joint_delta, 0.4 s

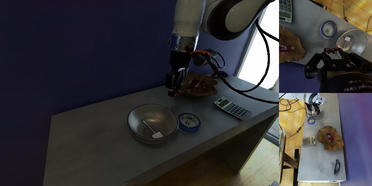R joints 2 32 39 -112 -26 138 37, 480 397 142, -1 6 -100, -31 95 6, 57. Camera 138 763 436, 74 -43 -53, -51 -86 -2

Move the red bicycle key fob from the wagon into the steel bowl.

R604565467604466450575460
